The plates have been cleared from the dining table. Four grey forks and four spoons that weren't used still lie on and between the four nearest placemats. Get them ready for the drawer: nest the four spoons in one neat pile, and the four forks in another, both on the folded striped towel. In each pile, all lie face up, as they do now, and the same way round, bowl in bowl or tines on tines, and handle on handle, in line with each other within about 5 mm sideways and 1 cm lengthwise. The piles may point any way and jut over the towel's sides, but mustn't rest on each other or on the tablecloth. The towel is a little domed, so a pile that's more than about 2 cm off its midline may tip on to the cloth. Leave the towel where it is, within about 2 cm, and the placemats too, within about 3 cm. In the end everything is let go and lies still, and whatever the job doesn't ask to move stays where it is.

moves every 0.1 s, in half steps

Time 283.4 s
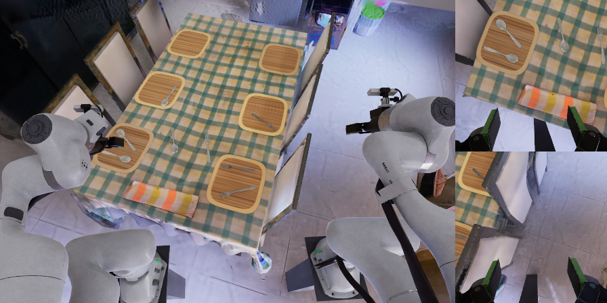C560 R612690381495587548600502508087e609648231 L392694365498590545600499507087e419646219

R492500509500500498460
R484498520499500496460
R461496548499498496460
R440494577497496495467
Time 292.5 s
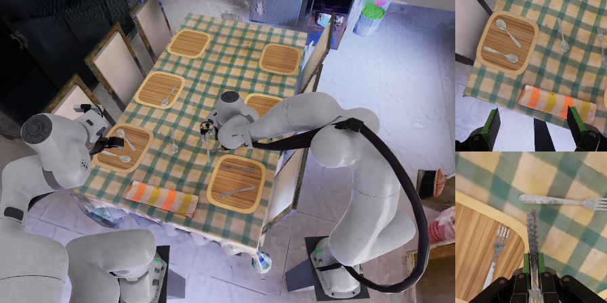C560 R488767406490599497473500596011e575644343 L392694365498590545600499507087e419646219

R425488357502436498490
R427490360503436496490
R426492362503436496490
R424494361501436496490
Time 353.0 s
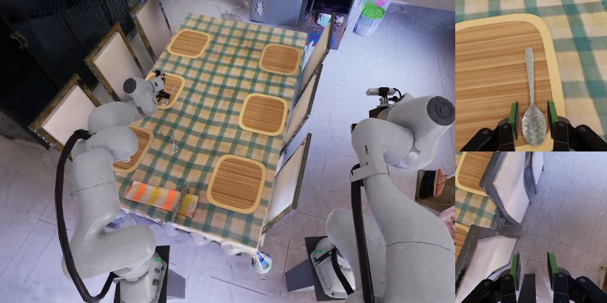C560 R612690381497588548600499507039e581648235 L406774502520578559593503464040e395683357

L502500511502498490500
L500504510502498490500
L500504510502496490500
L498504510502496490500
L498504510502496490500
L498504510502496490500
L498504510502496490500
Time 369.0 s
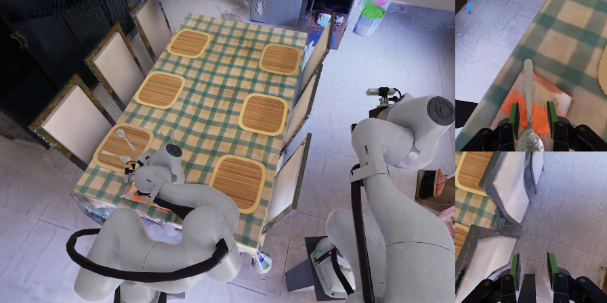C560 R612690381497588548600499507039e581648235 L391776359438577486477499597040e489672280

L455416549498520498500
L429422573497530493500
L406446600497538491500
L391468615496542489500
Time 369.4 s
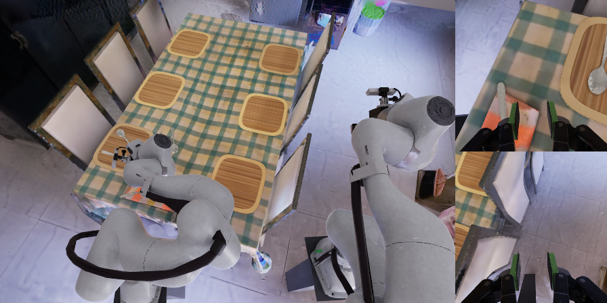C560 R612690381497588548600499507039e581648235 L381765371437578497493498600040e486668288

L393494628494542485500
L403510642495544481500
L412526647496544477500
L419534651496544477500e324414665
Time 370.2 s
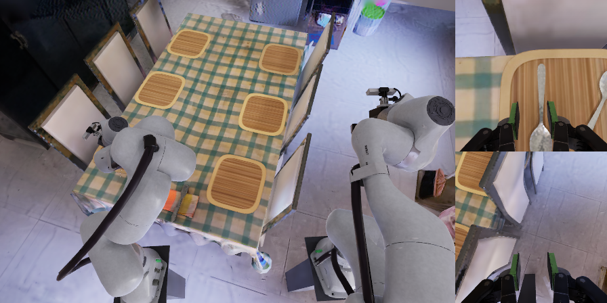C560 R612690381497588548600499507039e581648235 L350770405451585517528498596040e449651332

L517534531495514495500
L526526515492512499500
L527520507492510499500
L524516504492510501500
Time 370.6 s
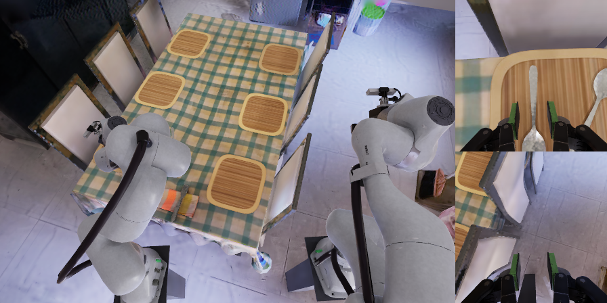C560 R612690381497588548600499507039e581648235 L350772408452586518530497595040e446651334

L520516501492508501500
L520516501492508499500
L520516499492508499500
L520516499492508499500
L520516499492508499500
L520516499492508499500
L520516499492508499500
L516514499492506499500
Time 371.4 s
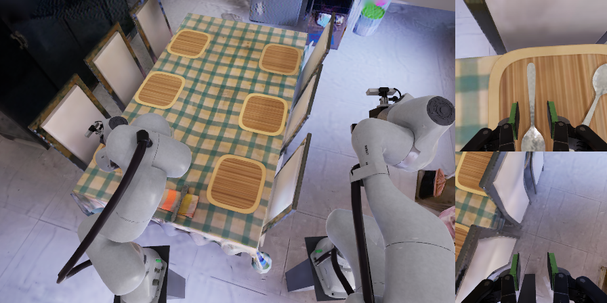C560 R612690381497588548600499507039e581648235 L352773408452586518533498594040e446651334

L511510498494504499500
L505506497
L503504496
L503504496
L503504496
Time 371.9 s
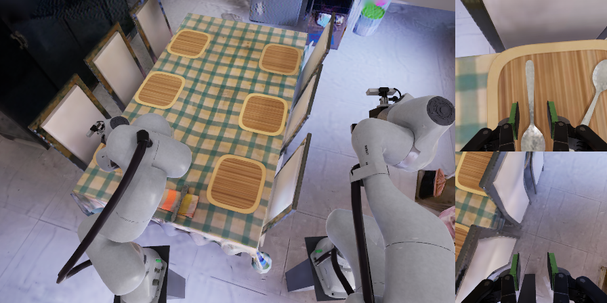C560 R612690381497588548600499507039e581648235 L352774408453586518534499594040e446651334

L502504498
hold
hold
hold
L496502501500498500491
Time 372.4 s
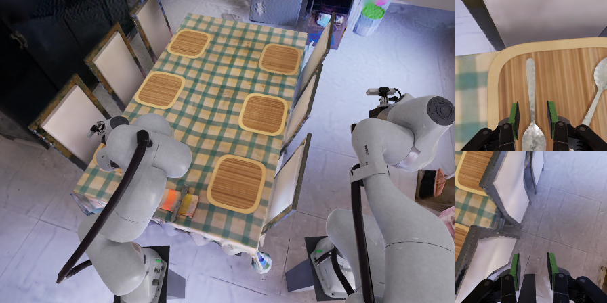C560 R612690381497588548600499507039e581648235 L353774408453587517534500594039e446651334

L491504503500498502491
L483514503500498502491
L475524504
L471536505
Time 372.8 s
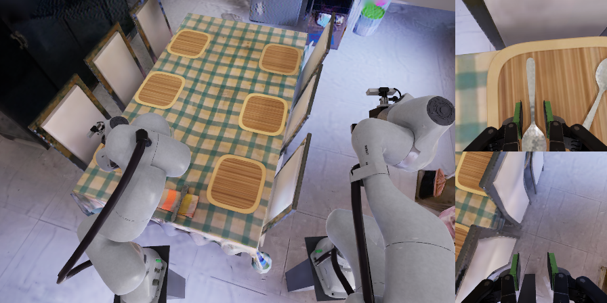C560 R612690381497588548600499507039e581648235 L352776408454587517534500594030e445651335

L468542507
L472536507
L477530506
L481524507501500506500
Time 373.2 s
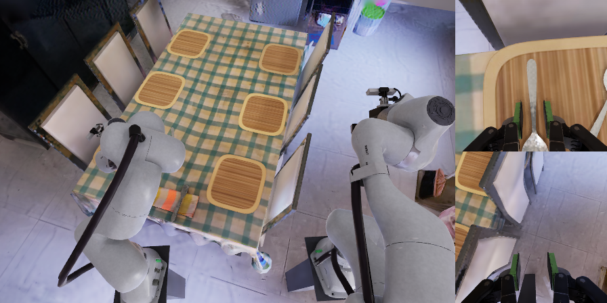C560 R612690381497588548600499507039e581648235 L351779408455588516533499594030e441652338

L483524505501500506500
L483522503501500506500
L483522503501498508500
L481520503501498508500
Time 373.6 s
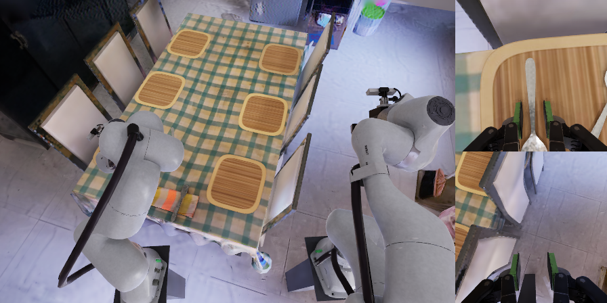C560 R612690381497588548600499507039e581648235 L351781408456588516534499594030e440652339

L481520503501498508500
L482518501503498509500
L482516501503498507500
L482514501503498507500
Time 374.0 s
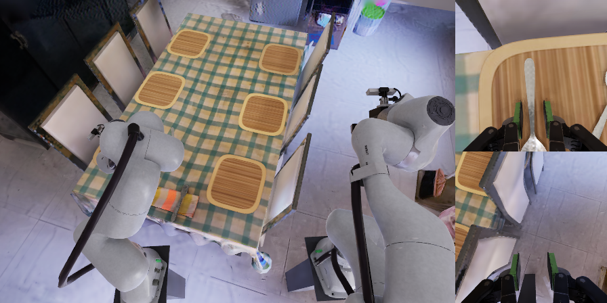C560 R612690381497588548600499507039e581648235 L351782409455588517534500594030e440653339

L484514499501498506500
L484512501501498506500
L486512502501498506500
L486512500501498506500
L486512500501498506500
L486512500501498506500
L486512500501498506500
L486512500501498506500
L486512500501498506500
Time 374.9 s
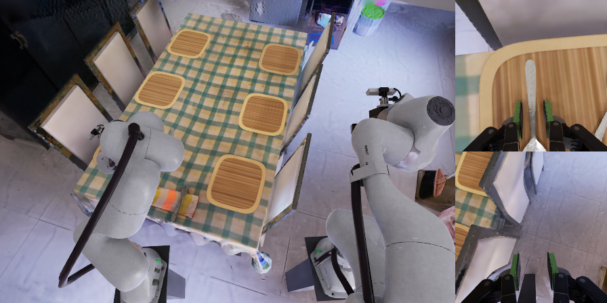C560 R612690381497588548600499507039e581648235 L350782409454587517534500594030e440654340

L488510500
L492508501
L495504503
hold
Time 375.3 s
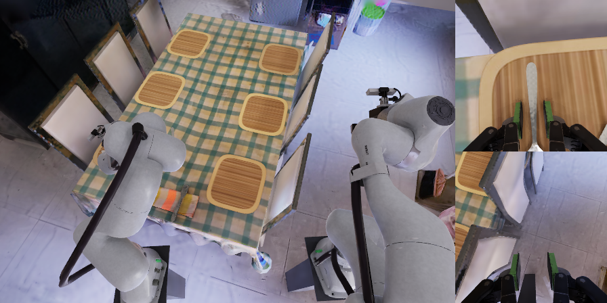C560 R612690381497588548600499507039e581648235 L349783409453586517534500594030e441656341

hold
L498500500500498500470
L498500500500498500470
L498498498500498500471
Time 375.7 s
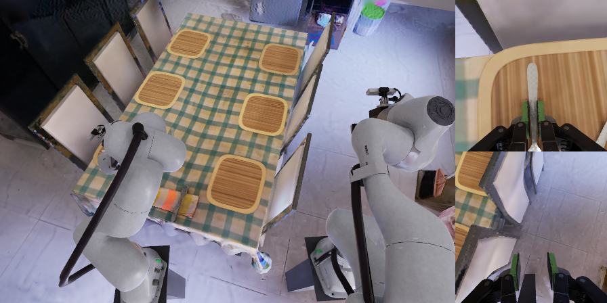C560 R612690381497588548600499507039e581648235 L349783409453586517534500594012e441656341

L499500496500498500488
L499500496500498500489
L499498496500498500489
L499490496
L499484496
L506454489
L513428482500494500490
L547414449498482498490
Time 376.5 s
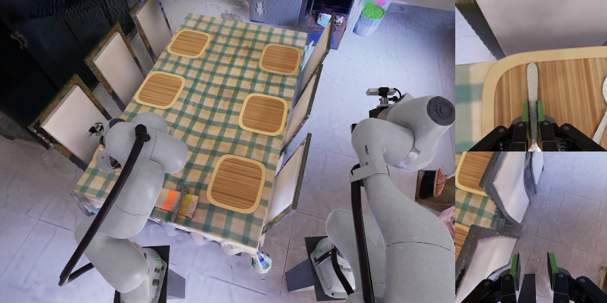C560 R612690381497588548600499507039e581648235 L348777410451586517533500594011e444655338

L582414413499470496490
L612430379500460498490
L624448357500454500490
L620466346498452502490
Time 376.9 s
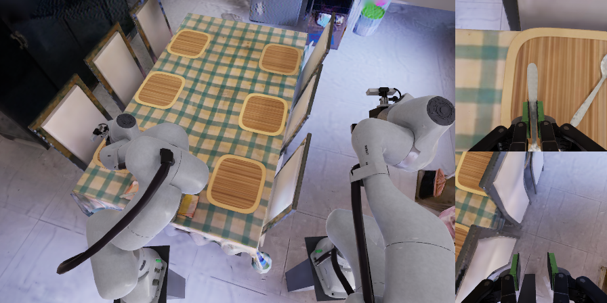C560 R612690381497588548600499507039e581648235 L365768398453588509516499599011e462652321

L606472344497450506490e615514337
L593480348497450508490
L586486350496448510490
L570498366496454511490
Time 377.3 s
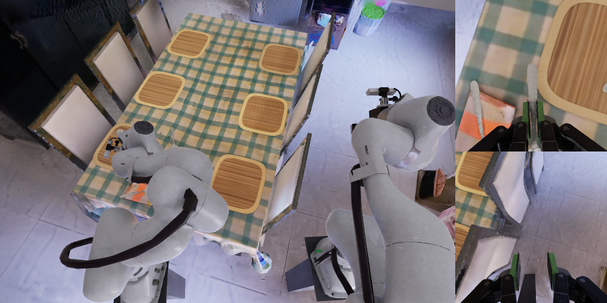C560 R612690381497588548600499507039e581648235 L383767379454589497493499600011e476654300

L553506381496460511490
L525512411498472512490
L505514436499478508490
L491510456499484506490
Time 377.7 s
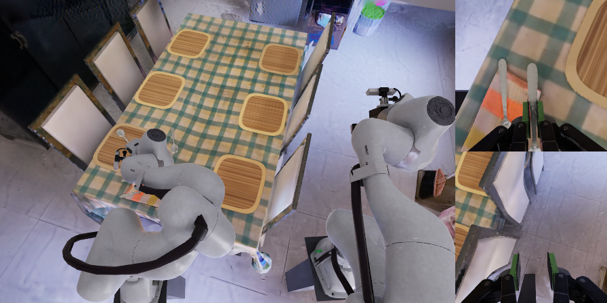C560 R612690381497588548600499507039e581648235 L390769369451587492483500598011e481657289

L488506465500488502490
L489502470500490502490
L489502472500490502490
L490500474500490502490
L490500474500490502490
L490500474500490502490
L490500474500490502490
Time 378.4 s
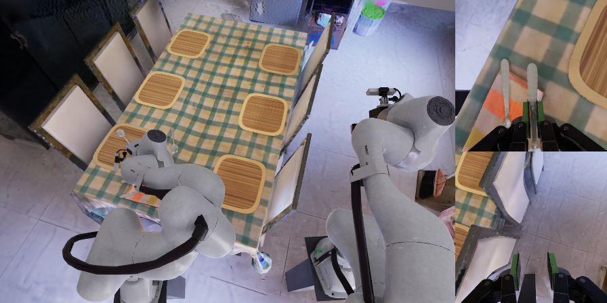C560 R612690381497588548600499507039e581648235 L390770368451587491481500598011e481658289

L490500474500490502490
L492500476500492502490
L495498483
L498498489
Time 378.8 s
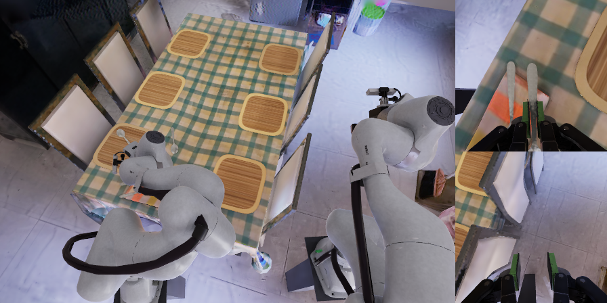C560 R612690381497588548600499507039e581648235 L389770366451587489477500597011e481658289

L501496494
L501496496
L503496496
L503496496
L503496496
L503496496
L503496496
L501496496
L501496496
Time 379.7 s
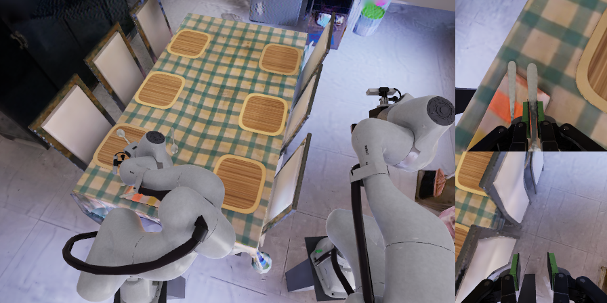C560 R612690381497588548600499507039e581648235 L389770366451587489477500597011e481658288

L498496498
L498496498
L498496500
L498496500
L497498495
L495498491
L494502479
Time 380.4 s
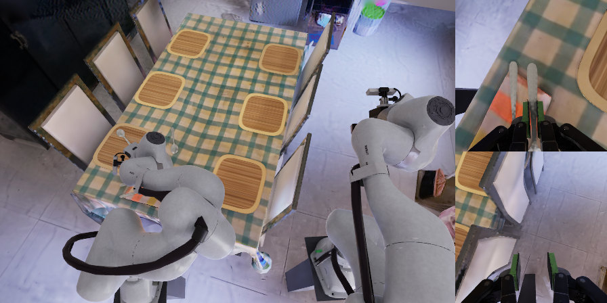C560 R612690381497588548600499507039e581648235 L389770365451586489477500597011e481658288

L491506468
L491516458
L492526454502500498490
L494538462
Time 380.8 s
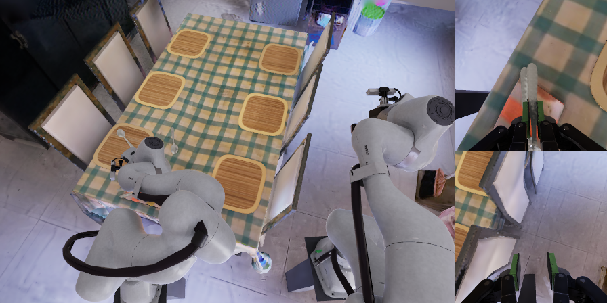C560 R612690381497588548600499507039e581648235 L387772359450586487476500597011e482658286

L498546473
L504542487
L507538497e493494527
L506528503501500494490e491492527
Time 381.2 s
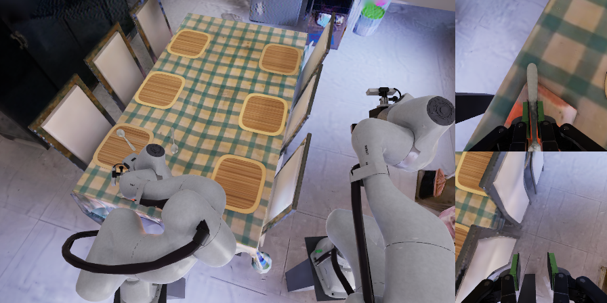C560 R612690381497588548600499507039e581648235 L387776355449585488476500597011e482659286

L505520505501500494490
L505514509501502494490
L506512511501502494490
L506512511501502494490
L506512511501502494490
L506512511501502494490
L506512511501502494490
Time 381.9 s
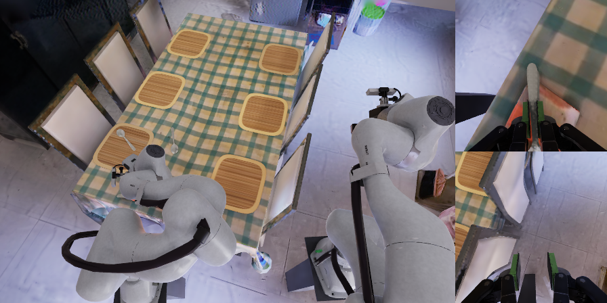C560 R612690381497588548600499507039e581648235 L386777355449585487475500597011e483659286

L506512511501502494490
L509510510501502494490
L509508506499502494490
L510506502499502494490
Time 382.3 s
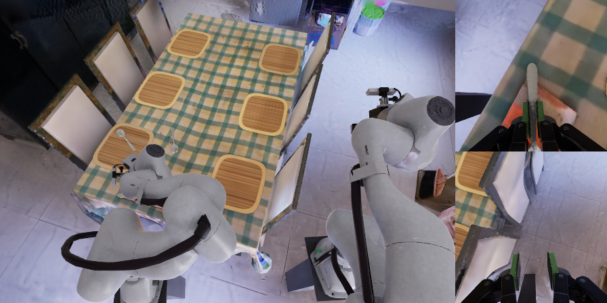C560 R612690381497588548600499507039e581648235 L386778356449585488475499597011e482660288

L510506500499504494490
L510506500499504494490
L510504500499502494490
L508504499499502494490
L508504499499502494490
L508504499499502494490
L510504500499502494490
L510504500499502494490
L508504499499502494490
L508504499499502494490
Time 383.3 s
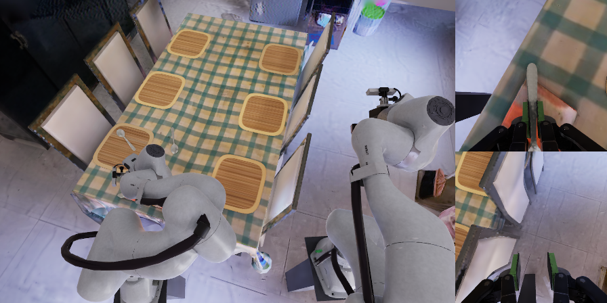C560 R612690381497588548600499507039e581648235 L386778356449585488475499597011e482659288

L506504499
L506502501
L506502501
L506502501
L508502501
L508502501
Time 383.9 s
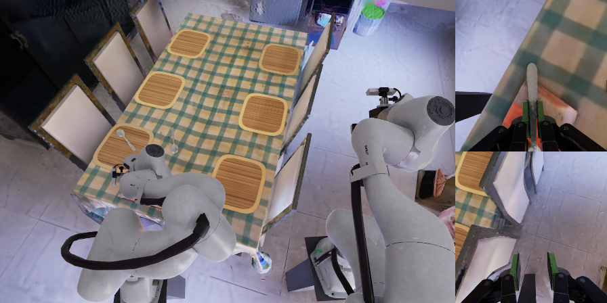C560 R612690381497588548600499507039e581648235 L386778356450585488476500597011e482659289

L506502501
L506502501
L504500501
L504500501
L504500501
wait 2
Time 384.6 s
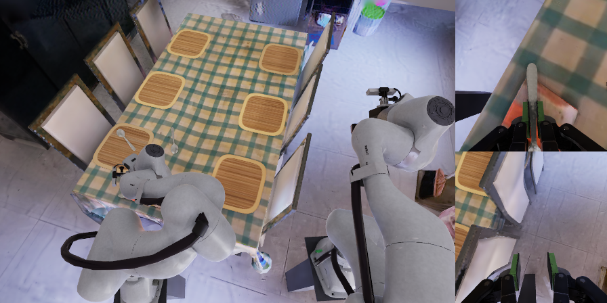C560 R612690381497588548600499507039e581648235 L387778356450586488476500597011e482658289

L504500501500500498529
L502500500500500498529
L500498500500500498529
L500498500500500500517
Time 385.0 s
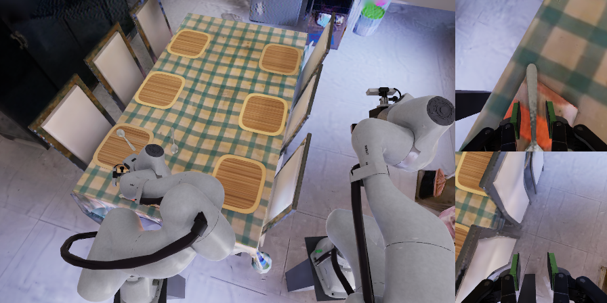C560 R612690381497588548600499507039e581648235 L387779356451586488476500597038e481658289

L500488498
L500478498
L496450510500506498500
L497428516500510498500
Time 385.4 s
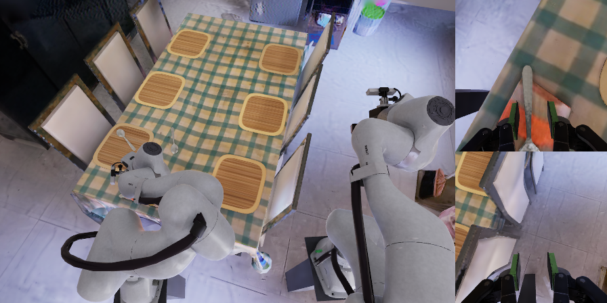C560 R612690381497588548600499507039e581648235 L386775359452587490477498597040e481657289

L485424552498530498500e489480480
L473432585496546497500e475466518
L464452616494560497500
L460470641495566493500
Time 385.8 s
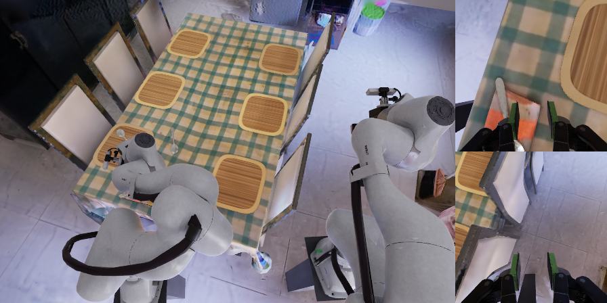C560 R612690381497588548600499507039e581648235 L382765371452588502500498600040e477653291

L459488655494568489500
L462502664493568485500
L469512669491570482500
L477518673493572483500
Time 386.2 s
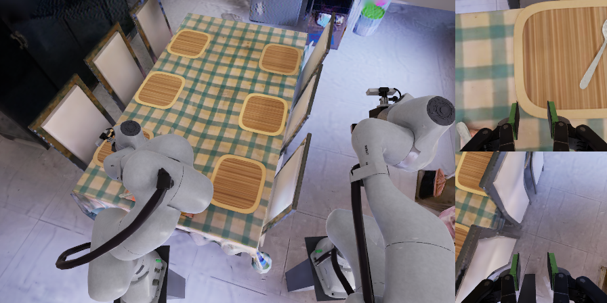C560 R612690381497588548600499507039e581648235 L373765394459590515534500594040e461644311

L481522673493572483500
L485528668493572485500
L491536647492564488500
L497546623491556492500
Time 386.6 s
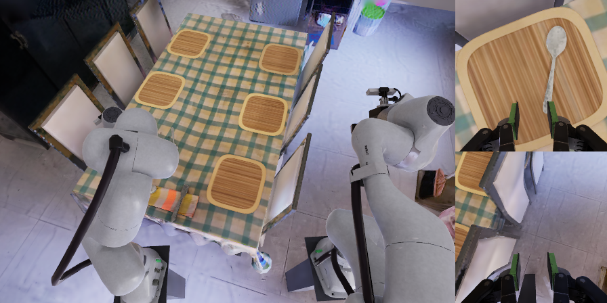C560 R612690381497588548600499507039e581648235 L366767417472592526563497578040e438640327

L511554581490540496500
L524560547490528498500e468530547
L531558518488516500500e490526533
L534554504487512502500
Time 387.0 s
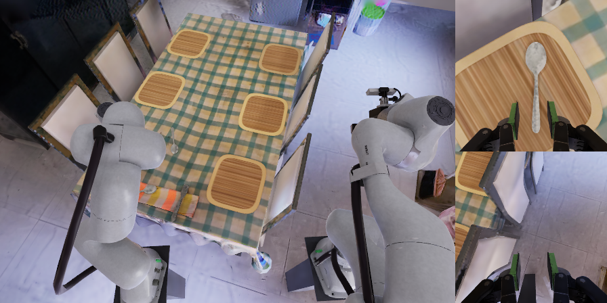C560 R612690381497588548600499507039e581648235 L364769426477593530571495570040e429641332

L531548495487510504500
L528544493487508504500
L526544492487506502500
L526544490487506502500
L526544490487506502500
L526544490487506502500
L526544490487506502500
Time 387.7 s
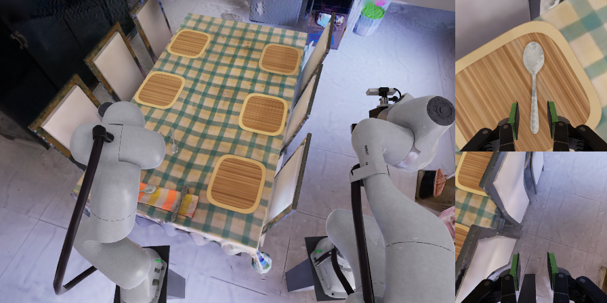C560 R612690381497588548600499507039e581648235 L365769427477593530572496569040e429641333

L526544490487506502500
L522542492487504502500
L512534492491500503500
L503522496
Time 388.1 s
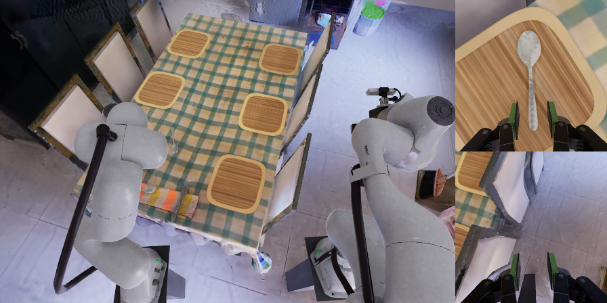C560 R612690381497588548600499507039e581648235 L368773425477594526575499567040e430643334

L500510500
L501504504
L501502504
L501502504
L501502504
L501502504
L502502502
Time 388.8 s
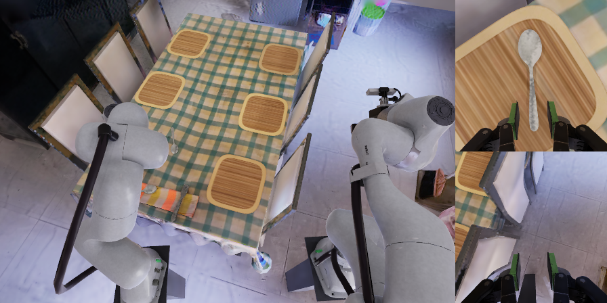C560 R612690381497588548600499507039e581648235 L368774425477594526574500567040e431643334

L502504502
hold
hold
hold
L500506502498500500490
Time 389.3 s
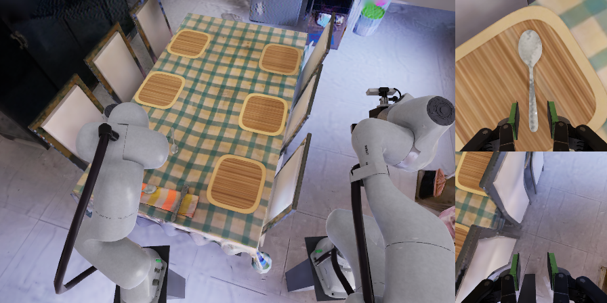C560 R612690381497588548600499507039e581648235 L368774426477594526574500567040e431644335

L497508504498500500490
L495518505498500500491
L491526507
L491534507
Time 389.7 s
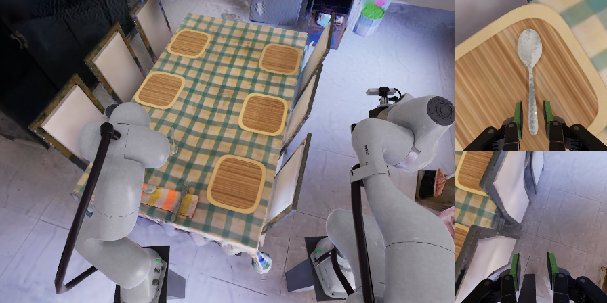C560 R612690381497588548600499507039e581648235 L367776426477594525574501567030e431645336

L488536508
L490530509
L492522509
L495514507
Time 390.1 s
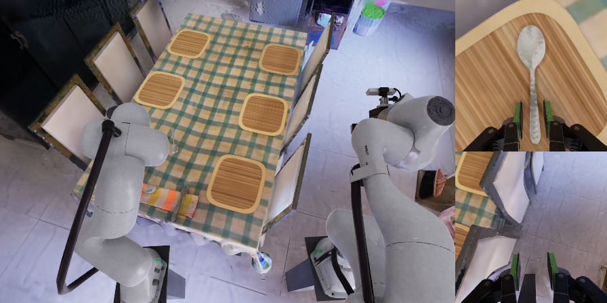C560 R612690381497588548600499507039e581648235 L366781426477594523574502567030e429648339

L497512506
L497510506
L497508506
L497506506
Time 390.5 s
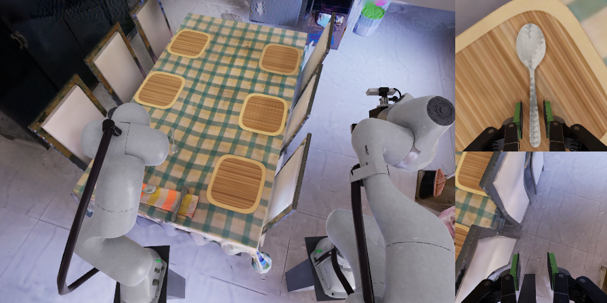C560 R612690381497588548600499507039e581648235 L366783426477594523574502567030e429649340

L497504506
L497502506
L497502506
L497500504
L497500504
L497500504
L497500504
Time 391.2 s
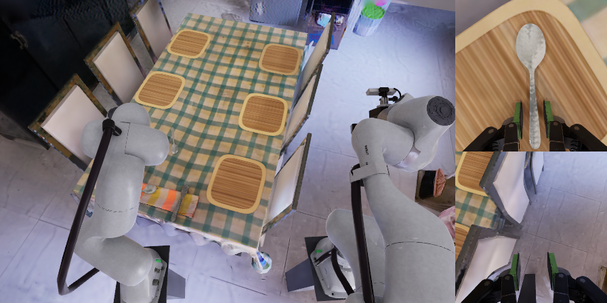C560 R612690381497588548600499507039e581648235 L366783426477594523574502568030e429649340

L497500504
hold
hold
L500500502502502500470
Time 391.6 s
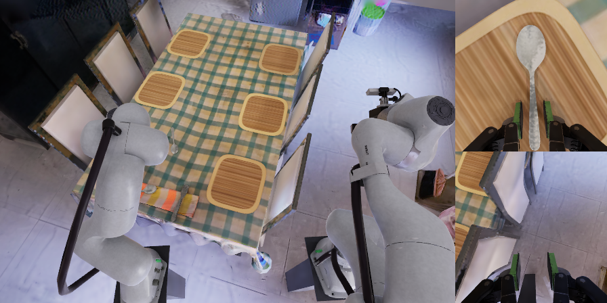C560 R612690381497588548600499507039e581648235 L366783427477594525574500568029e429649340

L500498502502500500470
L500498500500500500471
L500498498500500500488
L500498498500500500489
L500498498500500500489
L500488498500500500489
L500480498
L504450487500510500490
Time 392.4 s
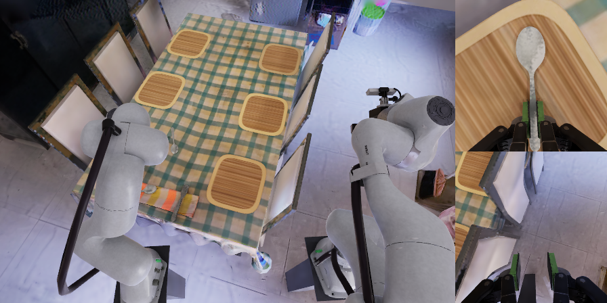C560 R612690381497588548600499507039e581648235 L366783427476594526574500567011e428649340

L506422477498520500490
L520408441498550498490
L537406403497578495490
L549420368495594493490
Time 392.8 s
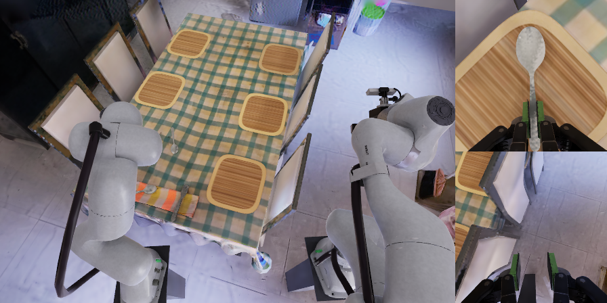C560 R612690381497588548600499507039e581648235 L365775424480593530588504547011e424642334

L546436386498574489490
L548438386500576490490
L542450418503556492490
L549462405501570494490
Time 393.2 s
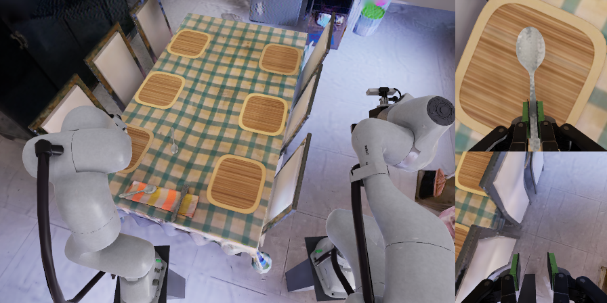C560 R612690381497588548600499507039e581648235 L367768411494594534599502512011e412630320

L555468390499586494490
L558470372499602494490
L558466362499608492490
L561466358502612490490
